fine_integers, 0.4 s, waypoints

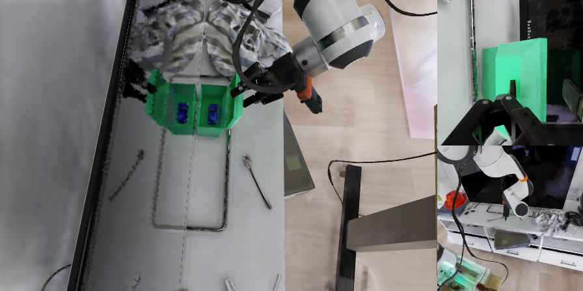R 610 -177 136, 73 42 -55, 57 9 82, 55. Camera 576 217 828, 8 -34 -94, -97 -23 1
60972,-17685,13581,14487,19964,12178,5484

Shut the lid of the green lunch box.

60639,-17527,14092,14490,20021,12161,5482
